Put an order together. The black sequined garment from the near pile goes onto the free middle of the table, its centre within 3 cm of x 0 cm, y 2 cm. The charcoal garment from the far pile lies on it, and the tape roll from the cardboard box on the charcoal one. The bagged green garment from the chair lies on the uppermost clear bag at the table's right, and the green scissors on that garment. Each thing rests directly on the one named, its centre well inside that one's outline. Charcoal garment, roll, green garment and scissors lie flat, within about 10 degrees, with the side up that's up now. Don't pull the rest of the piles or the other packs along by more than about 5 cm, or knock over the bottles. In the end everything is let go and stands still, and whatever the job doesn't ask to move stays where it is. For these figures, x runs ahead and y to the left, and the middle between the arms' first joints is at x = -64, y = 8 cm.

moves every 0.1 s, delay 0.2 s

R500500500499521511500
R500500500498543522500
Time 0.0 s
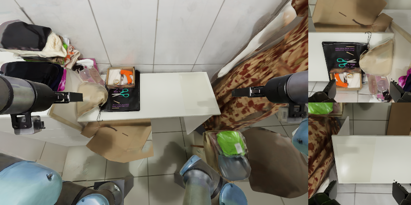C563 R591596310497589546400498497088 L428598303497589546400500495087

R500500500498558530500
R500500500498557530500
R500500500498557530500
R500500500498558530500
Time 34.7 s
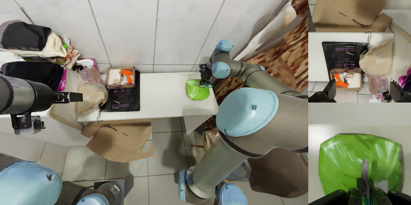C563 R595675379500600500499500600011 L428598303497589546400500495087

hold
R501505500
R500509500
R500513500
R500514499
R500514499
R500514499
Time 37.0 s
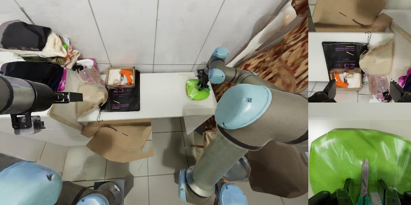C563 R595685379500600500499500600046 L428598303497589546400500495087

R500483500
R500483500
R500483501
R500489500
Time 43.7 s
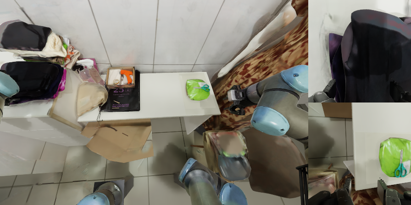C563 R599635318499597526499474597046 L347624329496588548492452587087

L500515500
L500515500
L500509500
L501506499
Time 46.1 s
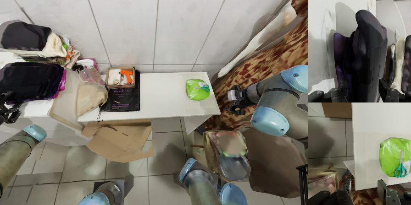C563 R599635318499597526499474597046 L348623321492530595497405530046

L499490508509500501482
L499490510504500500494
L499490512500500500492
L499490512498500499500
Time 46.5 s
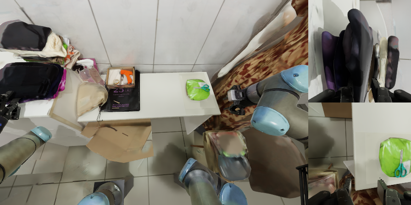C563 R599635318499597526499474597046 L347619323492517598498401517027

L499492508499500500473
L500496504500500500475
L500498500500500501477
L501500501500500500489
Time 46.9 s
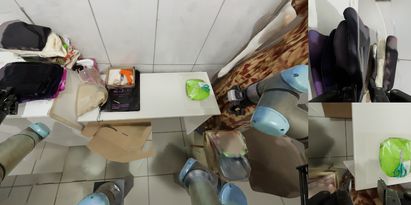C563 R599635318499597526499474597046 L347616326491518598498402518011

L500494500500500500489
L500487500500500500489
L500484499
L501483498
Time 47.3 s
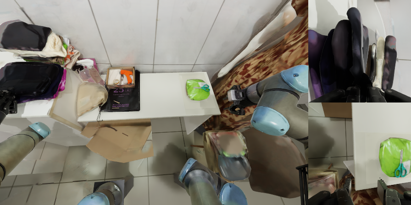C563 R599635318499597526499474597046 L347614326492519598498402518011

L500484498
L500483499
L500483499
L500483499
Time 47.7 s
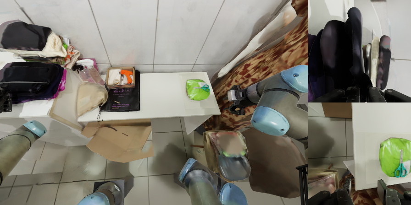C563 R599635318499597526499474597046 L347609326492519598498402519011

L500483498
L500483498
L500483498
L500483499
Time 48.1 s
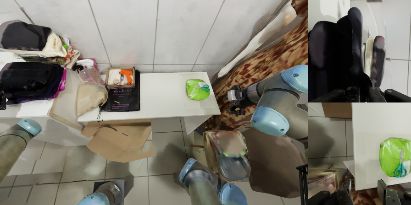C563 R599635318499597526499474597046 L347603326492519598498402519011

L500483499
L501483498
L500489499
L500494499
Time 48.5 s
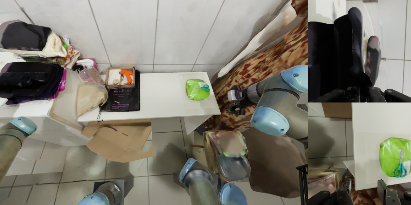C563 R599635318499597526499474597046 L347598325492519598498402519011

hold
hold
hold
hold
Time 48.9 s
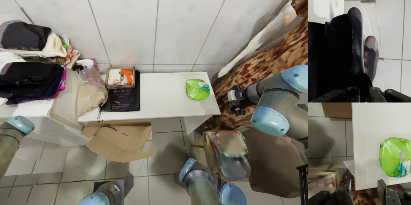C563 R599635318499597526499474597046 L347596325492519598498402518011

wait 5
L503498503
L511492510499500499490
L523483520497501497490
L537475528495501496490
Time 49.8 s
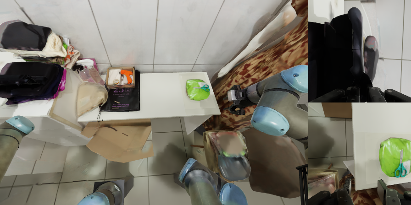C563 R599635318499597526499474597046 L348595326492519598498402519011

L549468531494501496490
L561464529493501497490
L569462523492501497490
L574463514491501498490
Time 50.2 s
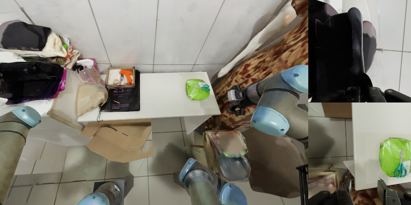C563 R599635318499597526499474597046 L368583337494528596493404528011

L575464504491501499490
L572467493491501500490
L567470483492502501490
L557474476493501502490
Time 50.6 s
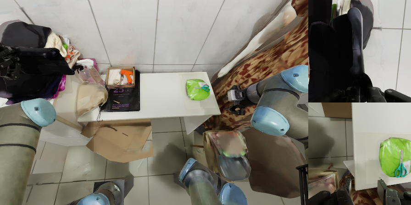C563 R599635318499597526499474597046 L392572339496538592493408538011

L546479473494501503490
L535484474495501503490
L524489478496501502490
L514493486
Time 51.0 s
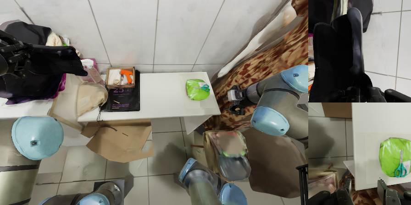C563 R599635318499597526499474597046 L411563328496546589497411546010

L506497494
hold
hold
hold
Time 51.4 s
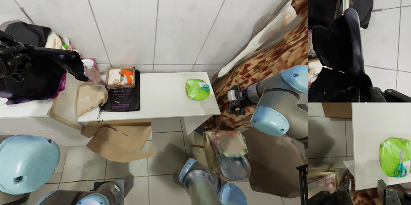C563 R599635318499597526499474597046 L414562325496547588497412547010

hold
hold
hold
L502502505
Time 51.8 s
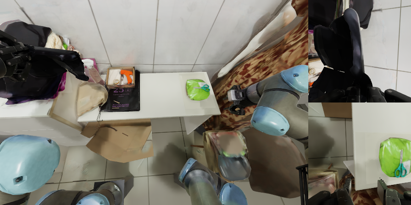C563 R599635318499597526499474597046 L414562325496547588497412547010

L507505518499501500490
L516511537498501500490
L526518556497502499490
L538526571496502498490
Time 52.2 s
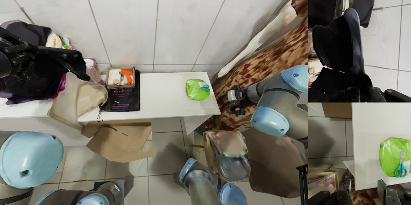C563 R599635318499597526499474597046 L417565334497549587498413548010

L550536582496503498490
L564546589495503499490
L577557591495503499490
L588567588495503500490
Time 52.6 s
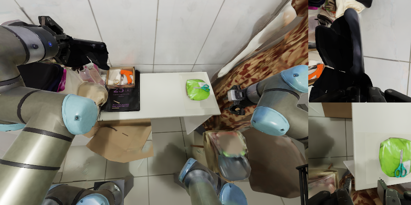C563 R599635318499597526499474597046 L437579364501554584498416554010

L598577580496503500490
L603584570496503501490
L605589558496503500490
L602590544497503501490
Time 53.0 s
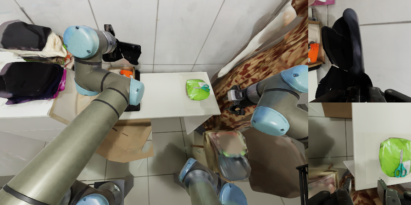C563 R599635318499597526499474597046 L474608391503558581500419558010

L595587531497503501490
L584579520498502502490
L570568512
L552552505499501501490
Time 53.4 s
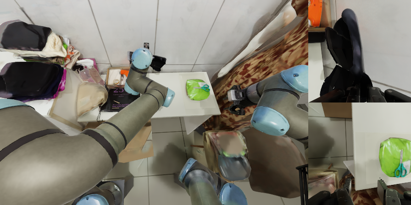C563 R599635318499597526499474597046 L508639402505561579503421561010

L532532502
L513513501
L503502501
hold
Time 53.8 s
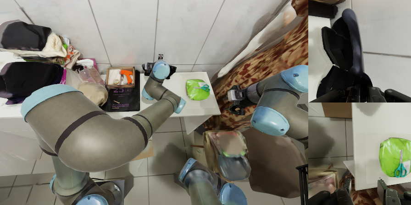C563 R599635318499597526499474597046 L519650403505562578504422562010

hold
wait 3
L500505497
L500509493
L501513489
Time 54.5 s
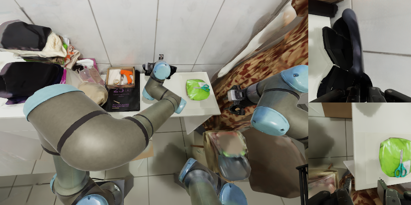C563 R599635318499597526499474597046 L518650402505562578504421562010

L501513489
L501512489
L501512489
L502513488501501500490
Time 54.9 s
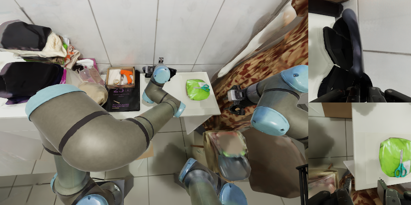C563 R599635318499597526499474597046 L518654399505562578504421562010

L501513489
L501513489
L501512488
L501512487
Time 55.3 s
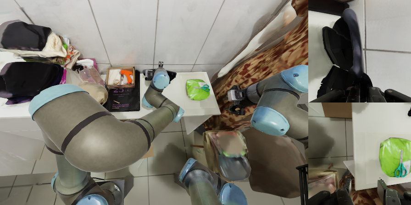C563 R599635318499597526499474597046 L519658395506561579505421561010

L501512488
L501511488
L501511488
L501511487501500500490
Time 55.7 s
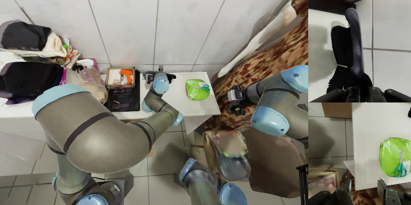C563 R599635318499597526499474597046 L519663391506561579505421561010

L501510487
L501511486
L501511487
L501510487
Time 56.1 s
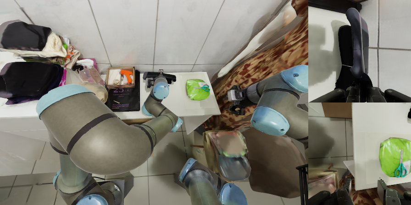C563 R599635318499597526499474597046 L519666387506560580505420560010

L501510487501500500490
L501510486
L501511487
L501511487
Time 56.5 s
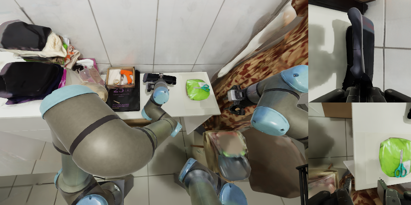C563 R599635318499597526499474597046 L519670382506559580504419559010

L501511487501500500490
L501510486
L501510487
L501510487501500500490
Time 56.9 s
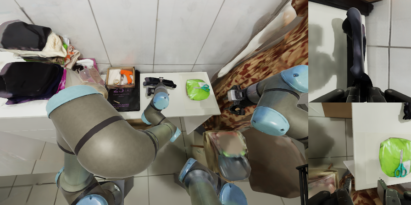C563 R599635318499597526499474597046 L520673377506558581504419558010

L501511487
L501511487
L500511487501500500490
L500511487
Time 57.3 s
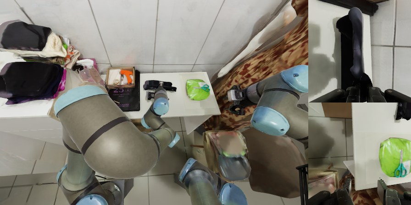C563 R599635318499597526499474597046 L520676373506558581504418557010

L501511487502500500490
L501511488
L501512488
L500512488501500500490
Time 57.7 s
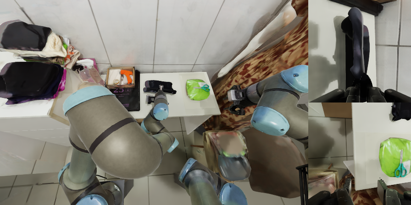C563 R599635318499597526499474597046 L520680369507556583504417556010

L501512488502500500490
L501512489
L501512489502500500490
L500512488
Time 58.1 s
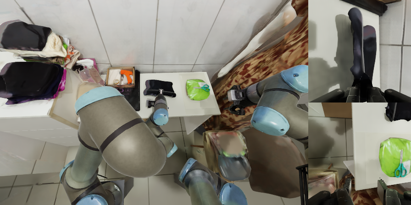C563 R599635318499597526499474597046 L520684365507554584504416554010

L500512488502500500490
L501512488502500500490
L501512489
L501512488502500501490
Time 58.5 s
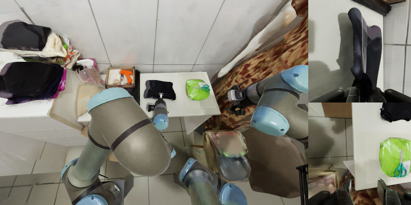C563 R599635318499597526499474597046 L520688361507552585503415552010

L500512489502500501490
L500506492502500500517
L500500496500500500517
L500493499500500500535
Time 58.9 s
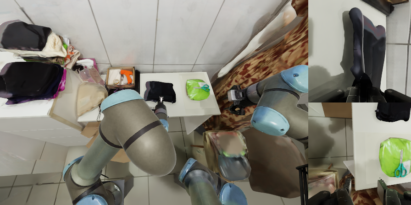C563 R599635318499597526499474597046 L521692357506550587504413550015

L500489499500500500526
L500492494500500500518
L499496488500500500509
L500499484
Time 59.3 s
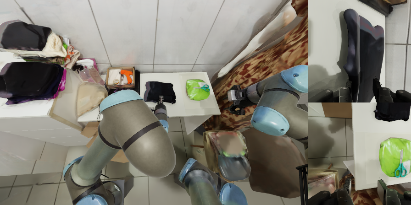C563 R599635318499597526499474597046 L520689356506550586504413550046

L499499484
L499498484
L499498484
L499495485498500500506
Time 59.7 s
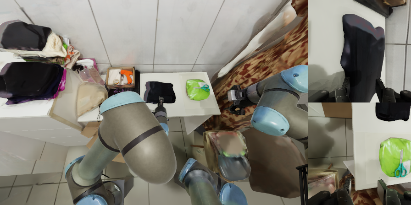C563 R599635318499597526499474597046 L520689351506550586504413550046

L499494486497500500506
L499494491498500500505
L499493492498500500508
L498490493496500500508
